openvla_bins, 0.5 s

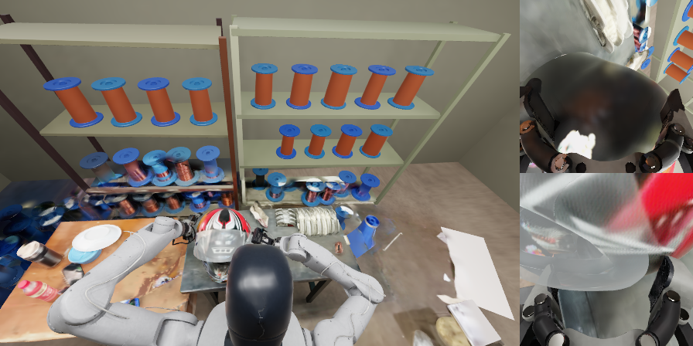R -53 348 957, -90 10 42, 25 -68 69, 104. L -320 276 1021, 29 18 94, 22 -97 12, 118. Camera 1123, 3 -70 -71

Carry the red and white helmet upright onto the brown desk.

73 127 125 130 127 125 212 72 129 123 130 127 126 244
